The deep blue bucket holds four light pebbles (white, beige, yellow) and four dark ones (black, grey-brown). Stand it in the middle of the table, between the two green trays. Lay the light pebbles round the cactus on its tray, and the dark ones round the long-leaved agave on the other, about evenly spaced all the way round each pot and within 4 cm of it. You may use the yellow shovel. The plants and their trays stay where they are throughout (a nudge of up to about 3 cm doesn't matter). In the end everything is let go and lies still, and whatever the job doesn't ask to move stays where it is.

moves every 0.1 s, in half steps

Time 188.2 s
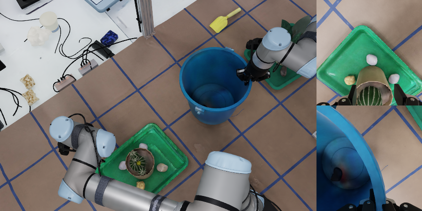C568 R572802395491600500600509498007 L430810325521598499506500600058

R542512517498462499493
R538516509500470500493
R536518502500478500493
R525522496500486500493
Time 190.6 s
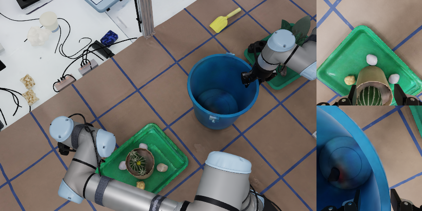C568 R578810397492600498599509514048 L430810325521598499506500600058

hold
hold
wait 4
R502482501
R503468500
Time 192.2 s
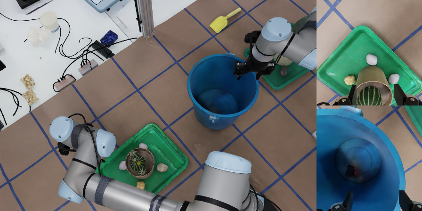C568 R568789394494600499600506498071 L430810325521598499506500600058

R453480490499550492500
R453486490499552492500
R453492490499552492500
R454496488500554490500
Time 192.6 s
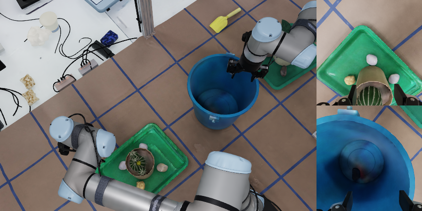C568 R562787392497600500597503477071 L430810325521598499506500600058

R454498488500554490500
R456500489500552490500
R466502492500540493500
R468504493500538493500
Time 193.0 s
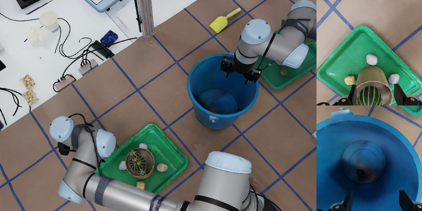C568 R557786391500600500590500457071 L430810325521598499506500600058

R469504494500534493500
R472504494500534493500
R472504494502532494500
R472506494502530494500
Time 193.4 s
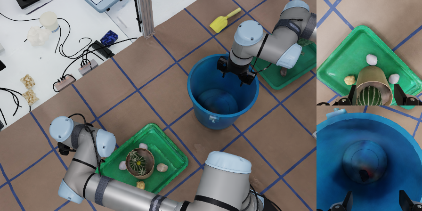C568 R554787390502600500584498446071 L430810325521598499506500600058

R474506495501528496500
R476506495501526496500
R482504497501520496500
R485504496501516496500
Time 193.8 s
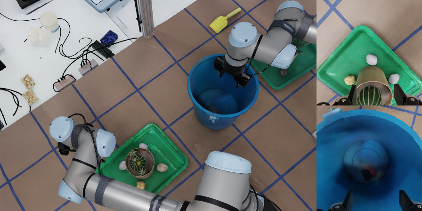C568 R551787390504600501577497436071 L430810325521598499506500600058

R485504496500514497500
R485504496500512497500
R485504496501510498500
R487504498501510498500
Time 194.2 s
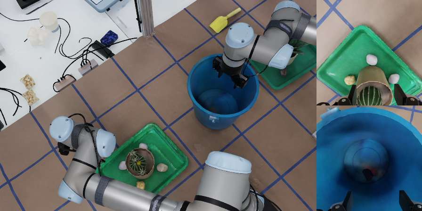C568 R549787389505600501573497432071 L430810325521598499506500600058

R487504498501510498500
R488504499500508497500
R490504500500506497500
R491504498
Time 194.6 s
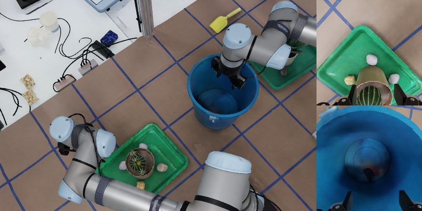C568 R548787389505600501571497430071 L430810325521598499506500600058

R493504500
R493504500501502498500
R493504500
R491504498
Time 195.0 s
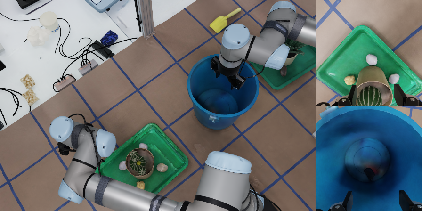C568 R547787389506600501570497429071 L430810325521598499506500600058

R491504498501502498500
R491504498
R491504498498504499500
R491504498
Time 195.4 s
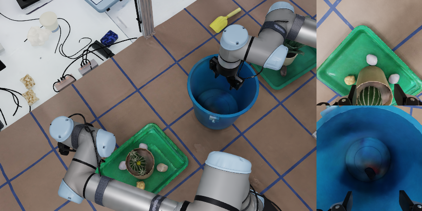C568 R546787388506600501570497428071 L430810325521598499506500600058

R491504498
R493504500
R494504498
R496504499
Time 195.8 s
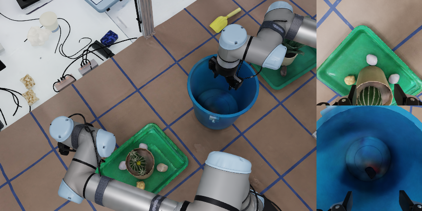C568 R545787388506600501569497428071 L430810325521598499506500600058

R498504499
R498504499
hold
hold
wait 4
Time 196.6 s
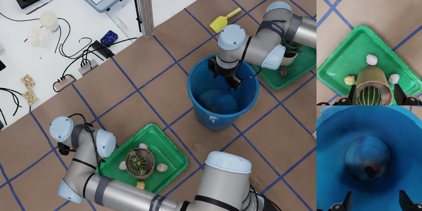C568 R545788388506600500569496428071 L430810325521598499506500600058

R500510500501500498490
R498522499501500498490
R497532498502498497490
R497542498502496497490
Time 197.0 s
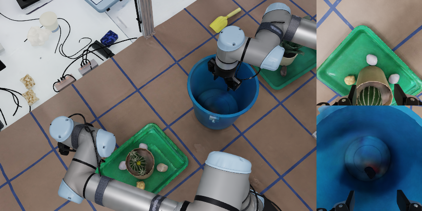C568 R545790388507600501569496428063 L430810325521598499506500600058

R497546498502494494500
R497548498502494494500
R500548497503492492500
R500548497503492492500
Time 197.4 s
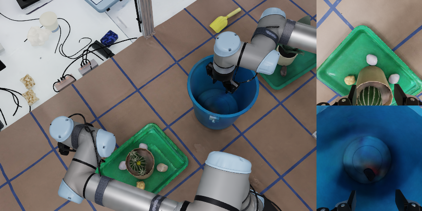C568 R544795387509600501571494430061 L430810325521598499506500600058

R500548497503492492500
R497548498503492492500
R497548498503494492500
R497548498502494491500
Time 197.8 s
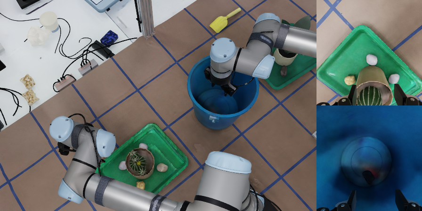C568 R544800387512599503573493431061 L430810325521598499506500600058

R497548498502494494500
R498550496502494494500
R498550496501496496500
R498550496
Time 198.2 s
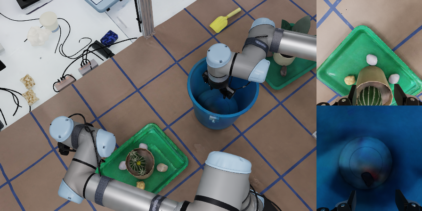C568 R544806386515599504574491433061 L430810325521598499506500600058

R497548498
R497548498
R497548498
R497548498
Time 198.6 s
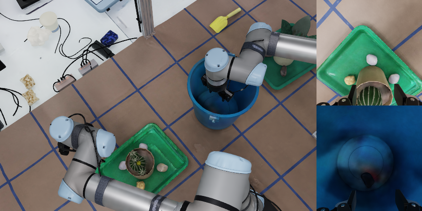C568 R543812386515599503574491434061 L430810325521598499506500600058

R498550496
R498550496
R498550496
R498548496
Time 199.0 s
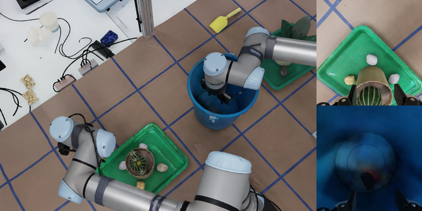C568 R543818385515599503574491434061 L430810325521598499506500600058

R498548496
R498548496
R497548498
R497550498
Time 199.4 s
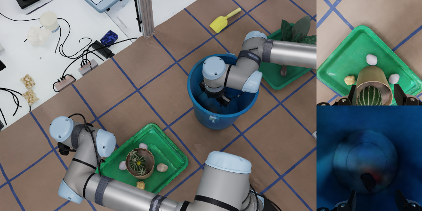C568 R542823385515599504574491434061 L430810325521598499506500600058

R497550498
R498550496
R498548496
R498548496
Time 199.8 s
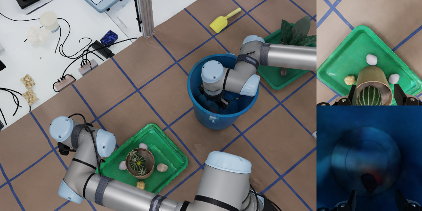C568 R542829384515599504574491434061 L430810325521598499506500600058

R498548496
R498548496
R498550496
R498550496
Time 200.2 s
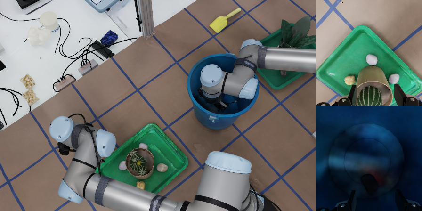C568 R542835384515599504574491434061 L430810325521598499506500600058

R498550496
R498550496
R498548496
R498546496
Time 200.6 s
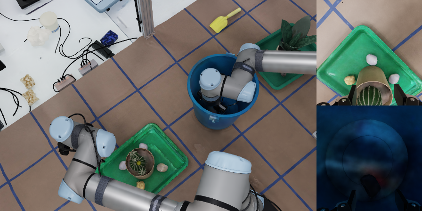C568 R541840383515599504574491434061 L430810325521598499506500600058

R498538499
R498536499
R498534499
R498532499
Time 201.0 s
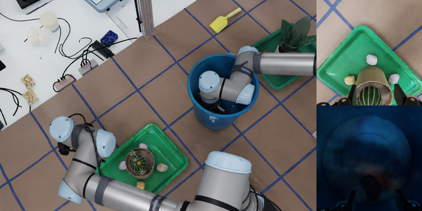C568 R541845383515599504574491434061 L430810325521598499506500600058

R501530498
R501528498
R501526498
R500526500
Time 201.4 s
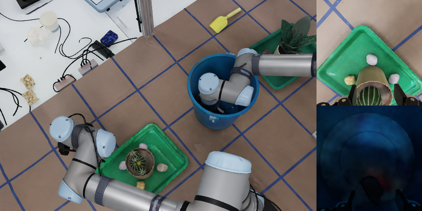C568 R541848383515599504574491434061 L430810325521598499506500600058

R500520500
R500518500
R500516500
R500516500
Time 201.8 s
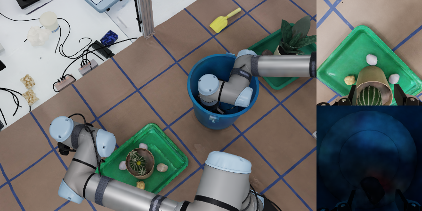C568 R541850383515599504574491434061 L430810325521598499506500600058

R501516498
R501516498
R501514498
R500514500
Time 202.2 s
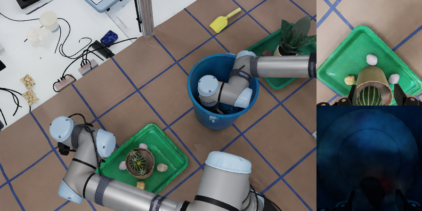C568 R541852383515599504574491434061 L430810325521598499506500600058

R502510501
R502510501
R502510501
R502510501
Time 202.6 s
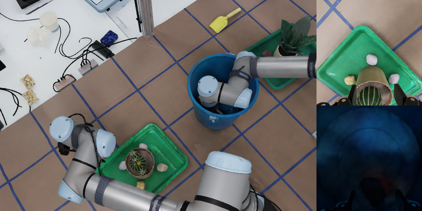C568 R541853383515599504574491434061 L430810325521598499506500600058

R502510501
R502510501
R502510501
R502510501
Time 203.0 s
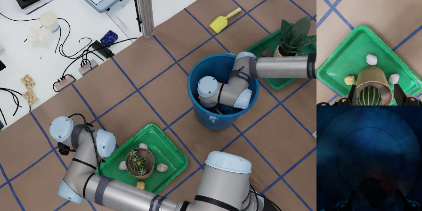C568 R541854383515599504574491434061 L430810325521598499506500600058

R502510501
R502510501
R502510501
R502508501
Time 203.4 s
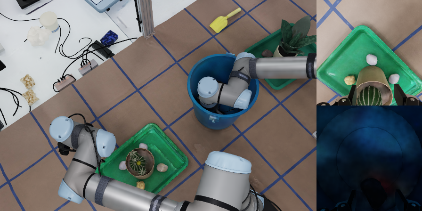C568 R541854383515599504574491434061 L430810325521598499506500600058

R502506501
R502504501
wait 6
R498504499
R497510500500504500500
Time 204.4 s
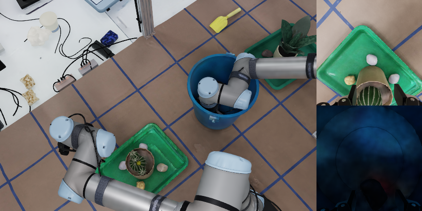C568 R541855383515599504574491434061 L430810325521598499506500600058

R496516499
R496520499502506501500
R497522498
R497524498
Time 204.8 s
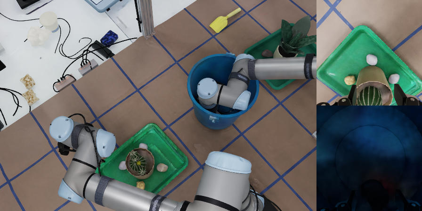C568 R540858383515599504573491432061 L430810325521598499506500600058

R498524499
R500522497
R500520497
R500518497
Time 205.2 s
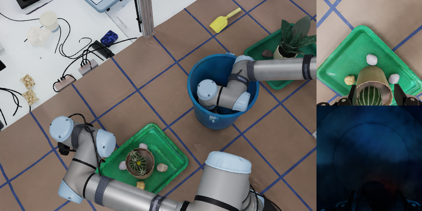C568 R540860383515599504572492432061 L430810325521598499506500600058

R500514497
R500512497
R500508497
R498506499
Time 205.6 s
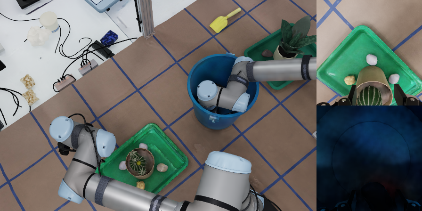C568 R540862383515599504572492432061 L430810325521598499506500600058

R498502499500500500460
R498502499500500500460
R498500499500500500460
hold
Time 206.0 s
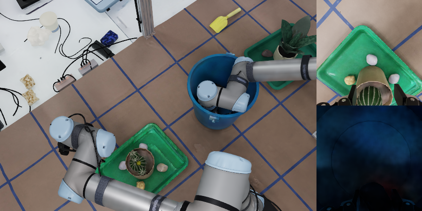C568 R540862383515599504572492432043 L430810325521598499506500600058

R498498499500500500460
R498498499500500500465
R498498499500500500465
R501500498500500500465
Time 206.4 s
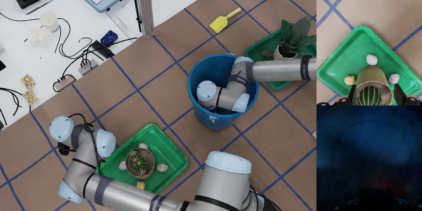C568 R540862382515599504572492431036 L430810325521598499506500600058

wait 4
R502488501
R502476501
R504450505
R508428509
R517396518
R526374525
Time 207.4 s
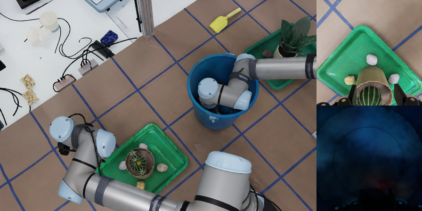C568 R541857383515599504572491432036 L430810325521598499506500600058

R538354533
R547342540
R558338546499500504490
R564336551
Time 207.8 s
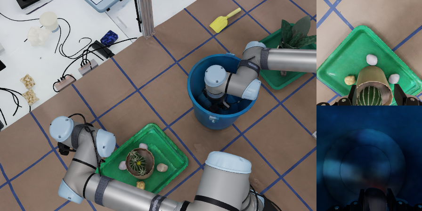C568 R547837387515599504572492432036 L430810325521598499506500600058

R553374540
R556376539499500504490
R559374542498500506490
R565362546498500506490
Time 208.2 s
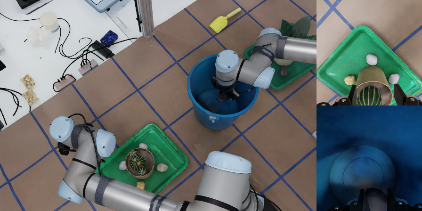C568 R554822392513599503573493432036 L430810325521598499506500600058

R572352551498500506490
R578348556498500506490
R562382544
R565382544498500506490
